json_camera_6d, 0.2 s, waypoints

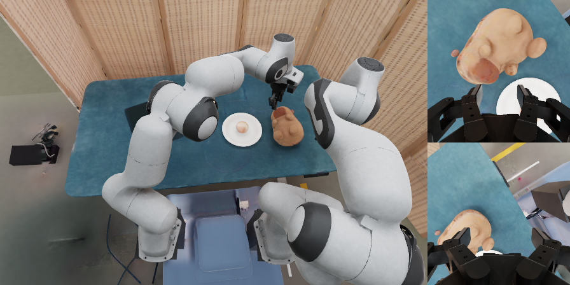R 410 -49 919, -1 48 88, -44 78 -44, 85. L 290 -183 1105, 14 56 82, -55 73 -41, 50. Camera 1086, 1 -48 -88
{"right": {"position": [0.410, -0.049, 0.919], "rotation": [0.896, 0.393, -0.206, -0.444, 0.782, -0.437], "gripper": 0.085}, "left": {"position": [0.290, -0.183, 1.105], "rotation": [0.825, 0.390, -0.408, -0.547, 0.732, -0.406], "gripper": 0.050}}

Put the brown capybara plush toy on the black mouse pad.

{"right": {"position": [0.410, -0.049, 0.919], "rotation": [0.896, 0.394, -0.207, -0.445, 0.782, -0.436], "gripper": 0.085}, "left": {"position": [0.326, -0.182, 1.112], "rotation": [0.797, 0.403, -0.450, -0.583, 0.707, -0.400], "gripper": 0.050}}
